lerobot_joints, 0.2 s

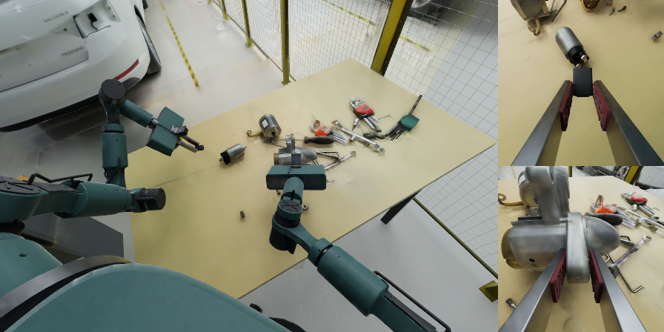R joints 153 -138 17 16 -24 -51 -106, 645 156 71, 80 20 -56, 31 -94 10, 20. L joints -128 -73 65 -99 -51 118 68, 564 511 107, 24 -56 -79, -91 -40 1, 20. Base. Head 29 56. Camera 249 29 650, 46 38 -80, 45 -88 -16
{"right_j1.pos": 153.0, "right_j2.pos": -138.0, "right_j3.pos": 16.5, "right_j4.pos": 16.0, "right_j5.pos": -23.5, "right_j6.pos": -51.4, "right_j7.pos": -105.9, "right_grip.pos": 23, "left_j1.pos": -128.2, "left_j2.pos": -72.8, "left_j3.pos": 64.8, "left_j4.pos": -98.5, "left_j5.pos": -50.8, "left_j6.pos": 118.2, "left_j7.pos": 68.0, "left_grip.pos": 23, "forward.pos": 0.0, "left.pos": 0.0, "turn_left.pos": 0.0, "pan.pos": 28.6, "tilt.pos": 55.7}

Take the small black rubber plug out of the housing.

{"right_j1.pos": 153.0, "right_j2.pos": -138.0, "right_j3.pos": 16.5, "right_j4.pos": 16.0, "right_j5.pos": -23.5, "right_j6.pos": -51.4, "right_j7.pos": -105.9, "right_grip.pos": 0, "left_j1.pos": -127.9, "left_j2.pos": -72.8, "left_j3.pos": 64.6, "left_j4.pos": -99.1, "left_j5.pos": -50.7, "left_j6.pos": 118.3, "left_j7.pos": 68.1, "left_grip.pos": 0, "forward.pos": 0.0, "left.pos": 0.0, "turn_left.pos": 0.0, "pan.pos": 28.5, "tilt.pos": 55.6}
